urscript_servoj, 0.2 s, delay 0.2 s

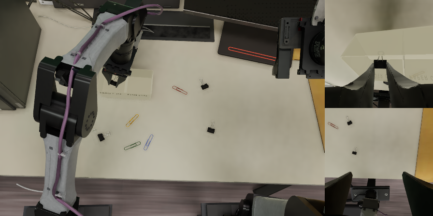R joints -10 84 111 -87 -5 -9, 273 -271 318, 51 -1 -86, 0 -100 1, 87. L joints -20 131 109 -71 -10 -4, 383 125 41, 1 18 -98, -28 -94 -18, 19. Camera 2 11 818, 35 -3 -93, -2 -100 3
servoj([-0.1820, 1.4707, 1.9355, -1.5145, -0.0798, -0.1564]) # right
rq_move(0) # right
servoj([-0.3416, 2.2907, 1.9060, -1.2372, -0.1778, -0.0613]) # left
rq_move(199) # left

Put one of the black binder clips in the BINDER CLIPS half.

servoj([-0.3372, 2.2264, 1.7386, -1.0983, -0.1983, -0.0069]) # left
rq_move(255) # left
